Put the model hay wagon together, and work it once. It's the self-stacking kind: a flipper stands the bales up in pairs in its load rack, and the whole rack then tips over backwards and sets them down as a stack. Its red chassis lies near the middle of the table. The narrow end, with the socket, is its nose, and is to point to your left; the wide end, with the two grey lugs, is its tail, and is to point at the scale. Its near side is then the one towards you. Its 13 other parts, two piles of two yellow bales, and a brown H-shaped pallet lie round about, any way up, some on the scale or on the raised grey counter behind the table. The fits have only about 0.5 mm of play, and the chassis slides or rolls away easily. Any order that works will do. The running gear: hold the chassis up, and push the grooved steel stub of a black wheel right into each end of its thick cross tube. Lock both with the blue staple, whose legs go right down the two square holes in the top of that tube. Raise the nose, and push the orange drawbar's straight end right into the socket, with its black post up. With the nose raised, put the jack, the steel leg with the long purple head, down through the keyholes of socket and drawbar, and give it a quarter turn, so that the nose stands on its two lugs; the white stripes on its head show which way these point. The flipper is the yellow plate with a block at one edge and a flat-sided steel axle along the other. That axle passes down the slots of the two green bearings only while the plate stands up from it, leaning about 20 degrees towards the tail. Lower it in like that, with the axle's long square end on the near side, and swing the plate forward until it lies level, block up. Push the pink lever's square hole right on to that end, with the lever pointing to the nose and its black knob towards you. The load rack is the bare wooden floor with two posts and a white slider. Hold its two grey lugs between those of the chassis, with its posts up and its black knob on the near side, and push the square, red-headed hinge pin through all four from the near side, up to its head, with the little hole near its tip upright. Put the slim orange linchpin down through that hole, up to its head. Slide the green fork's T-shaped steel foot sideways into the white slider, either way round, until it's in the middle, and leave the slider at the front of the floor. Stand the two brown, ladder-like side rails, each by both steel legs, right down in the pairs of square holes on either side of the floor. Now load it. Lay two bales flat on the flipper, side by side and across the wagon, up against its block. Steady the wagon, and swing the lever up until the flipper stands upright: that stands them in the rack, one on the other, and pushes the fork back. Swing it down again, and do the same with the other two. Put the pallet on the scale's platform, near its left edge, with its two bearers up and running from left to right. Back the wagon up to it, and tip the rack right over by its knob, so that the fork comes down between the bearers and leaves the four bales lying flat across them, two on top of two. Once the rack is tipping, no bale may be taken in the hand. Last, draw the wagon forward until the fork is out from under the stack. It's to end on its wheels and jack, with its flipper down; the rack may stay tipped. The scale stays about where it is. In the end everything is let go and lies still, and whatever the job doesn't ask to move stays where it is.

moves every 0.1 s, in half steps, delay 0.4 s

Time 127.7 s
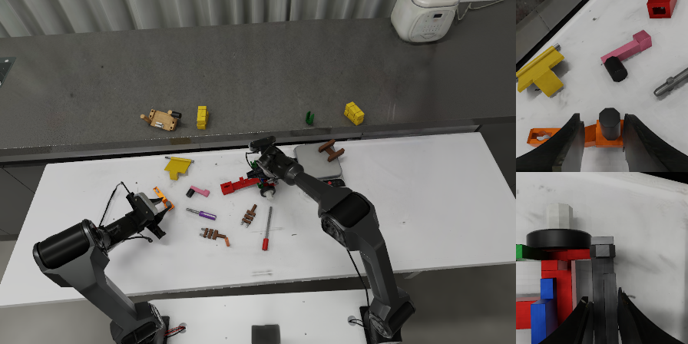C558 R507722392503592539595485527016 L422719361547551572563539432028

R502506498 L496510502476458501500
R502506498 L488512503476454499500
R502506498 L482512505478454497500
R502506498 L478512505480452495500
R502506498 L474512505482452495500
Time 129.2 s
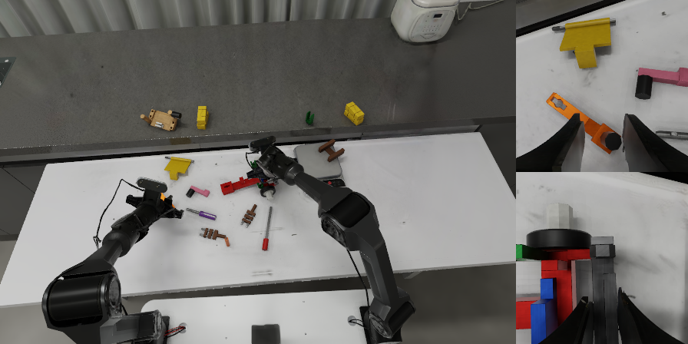C558 R507722392503592539595485527016 L425711364503569573597516481028

R502506500 L466520498480448495500
R502506498 L468524496480448497500
R502506498 L468524494480450499500
R502506498 L470526493480450499500
R502506498 L470526491480452501500
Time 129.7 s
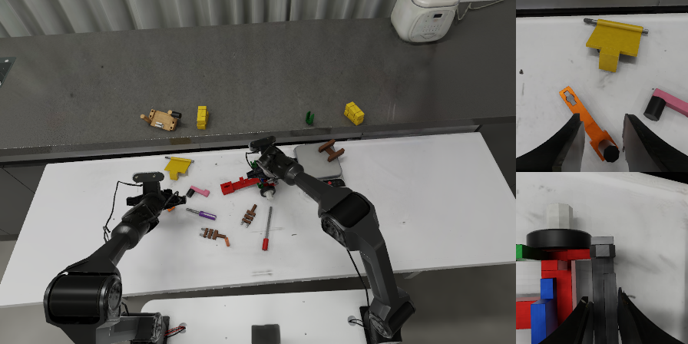C558 R507722392503592539595485527016 L424710366490571569599506509028

R502506498 L471528489480454503500
R502506498 L471528489480458505500
R502506498 L471528489480460507500
R502506498 L469528488482462507500
R502506498 L469528488482464509500
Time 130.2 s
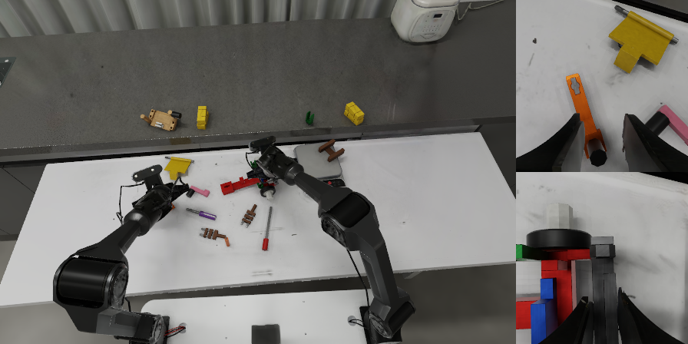C558 R507722392503592539595485527016 L424712368478578559592497538028

R502506498 L467528486481468511500
R502506498 L467522484483476515500
R502506498 L465520482483482517500
R502506498 L463520484485486517500
R502506498 L461520484485486517500
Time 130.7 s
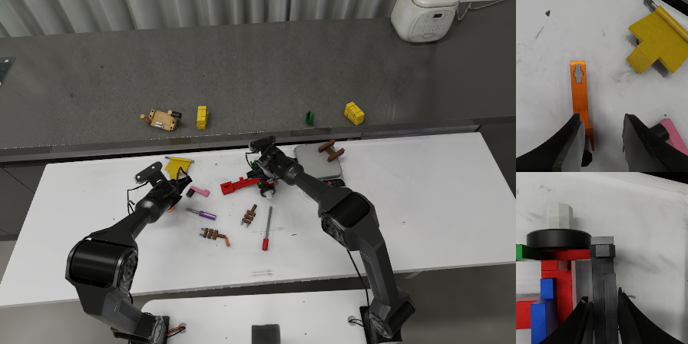C558 R507722392503592539595485527016 L425716370472583547580493560028

R502506500 L461518484487488517500
R502506498 L461512482487490517500
R502506498 L461506482487492519500
R502506498 L463502482487494519500
R502506498 L463502480487494519500
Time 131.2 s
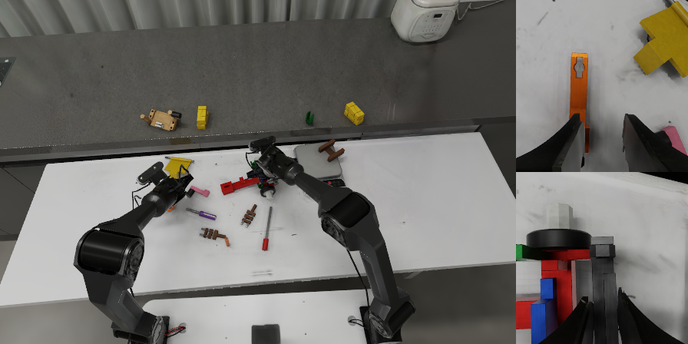C558 R507722392503592539595485527016 L425720370470585543574493566028

R502506498 L463504478487496519500
R502506498 L463504478487496519500
R502506498 L467502482489496518500
R502506498 L473500485491498514500
R502506498 L481500489496498510500
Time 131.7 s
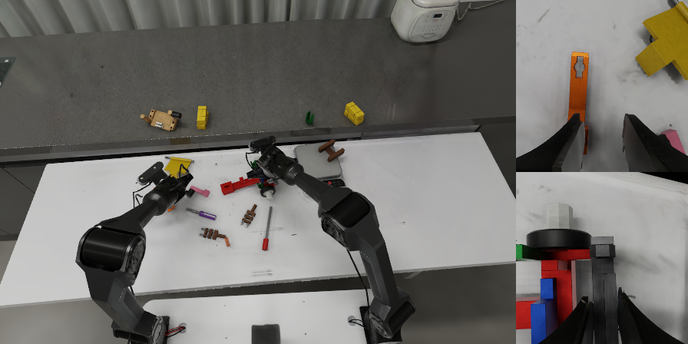C558 R507722392503592539595485527016 L425720370468585541573494568028

R502506498 L488500493
R502506498 L492500496
R502506498 L496502496
R502506498 L498502496
R502506498 L498502496
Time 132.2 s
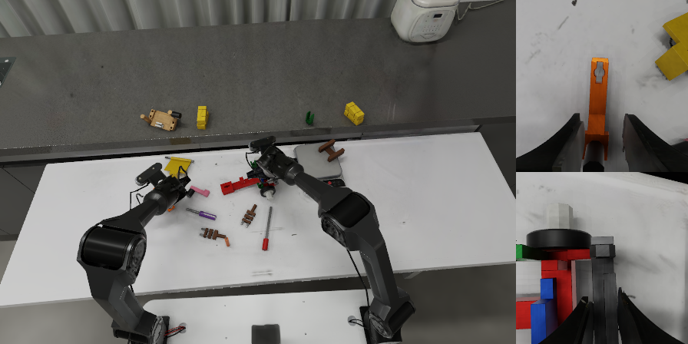C558 R507722392503592539595485527016 L422720369462585538573502568028

R502506498
R502506498
R502506498
R502506498 L494516500500502498500
R502506498 L490528504500504496500
R502506498 L490530508502506494500
R502506498 L490530508502506494500
R502506498 L494524510502504496500
R502506498 L498520510
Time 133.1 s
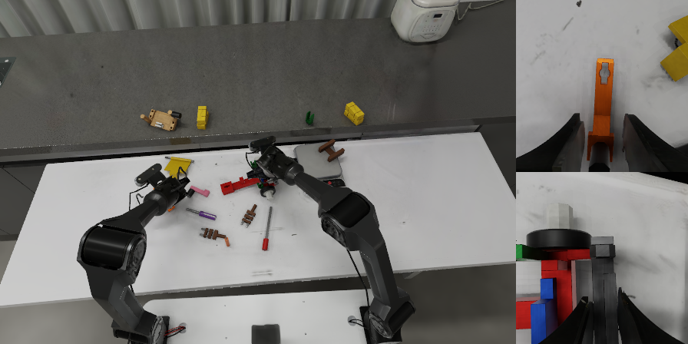C558 R507722392503592539595485527016 L421721368462584537573503568028

R502506498 L498516508502502496500
R502506498 L498516508
R502506498 L498516506
R502506498 L498518508
R502506498 L498512506
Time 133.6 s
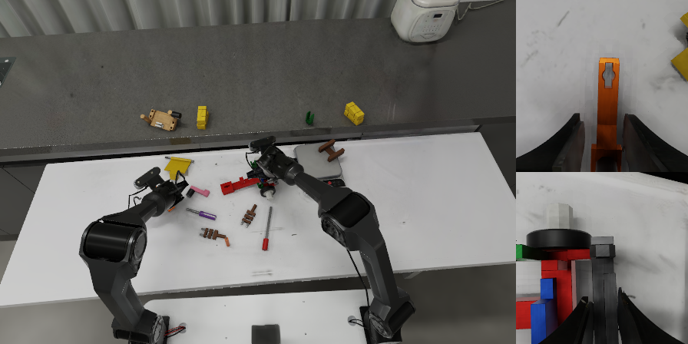C558 R507722392503592539595485527016 L419727369464585539575502566028

R502506498 L500506504
R502506500
R502506498
R502506498 L502502502502500498472
R502506500 L502502502502500498472
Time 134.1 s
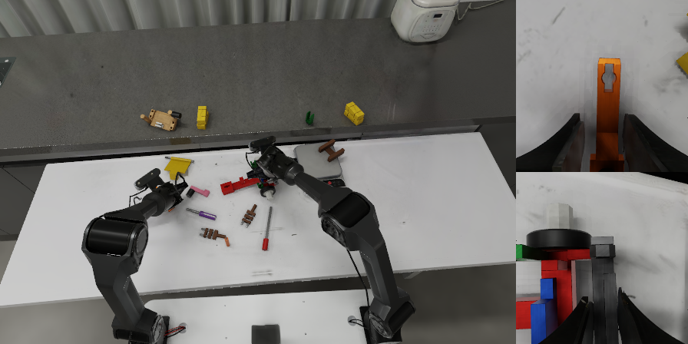C558 R507722392503592539595485527016 L418729370465585539576501565028

R502506498 L500502500500500498485
R502506498 L500502500500500498485
R502506500 L502502500500500498485
R502506498
R502506498
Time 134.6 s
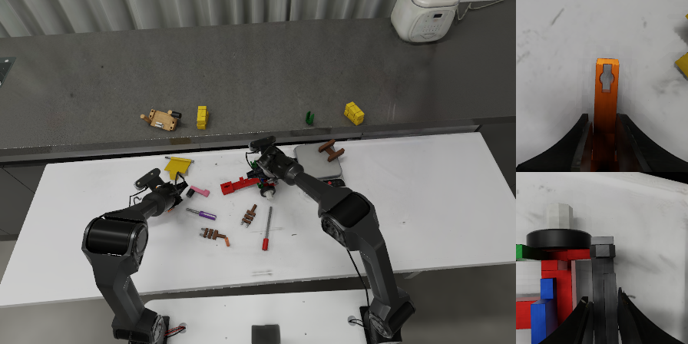C558 R507722392503592539595485527016 L418729370465585540576501565016

R502506498
R502506498
R502506498
R502506498
R502506498
R502506498
R502506498
R502506498
R502506498
R502506500
R502506498
R502504500498500508490 L500486500
R502504500495498518490 L500472500
R502506502493498526490 L506464502498506504490
R500508502493498530490 L510458504498508506490
R496506504495488522490 L516450509498516510490
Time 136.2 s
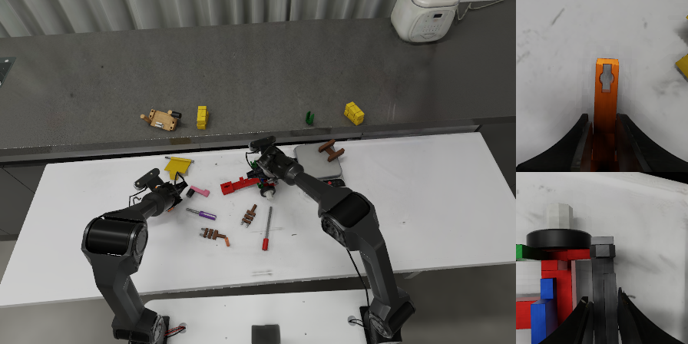C558 R507722392502592539595486527016 L418729370466585540575500566016

R490504506497476512490 L523446511496524510490
R486502505500470504490 L530446509493532512490
R484500503500470502490 L534446508489538512490
R482500499500478502490 L538450506487542511490
R484500497500486502490 L540454506487544511490
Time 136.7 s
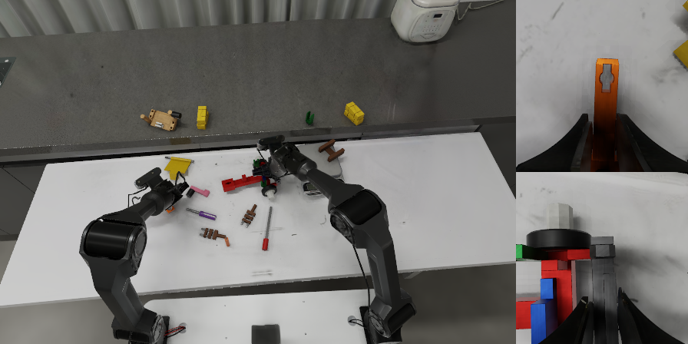C558 R509724393487593535595502532016 L420727368467587536579505561016

R486500495500494502490 L540458504488546509490
R486500495 L540460504486546509490
R486500495 L540462504488546507490
R486500495 L540464502488546507490
R486500495 L540466502488546505490
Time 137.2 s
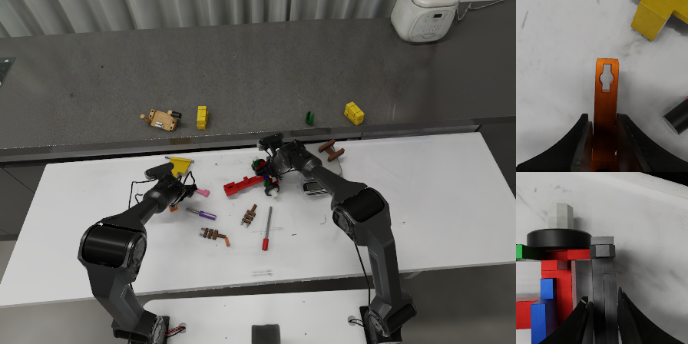C558 R508724394482593533591502542016 L426723367471590534591515539016

R488500495 L540466504490548504490
R488500495 L540468504490548502490
R490500498 L540470504490548502490
R494500500 L540470506492548500490
R494500500 L540472506492548500490
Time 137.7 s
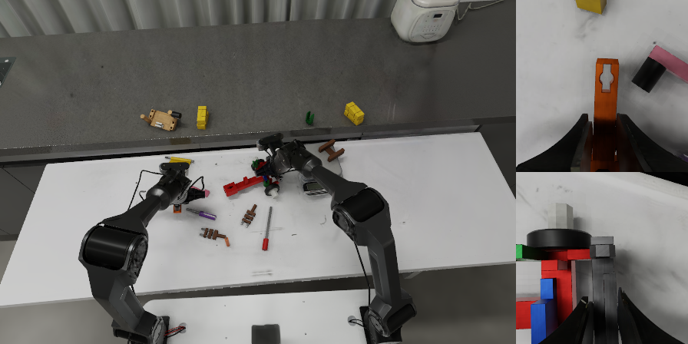C558 R508724394482593533590502543016 L433721365477593528597522507016

R496500500 L538474504492548498490
L540476504492548498490
L538480506492548496490
L538482506492546494490
L536486506492546494490
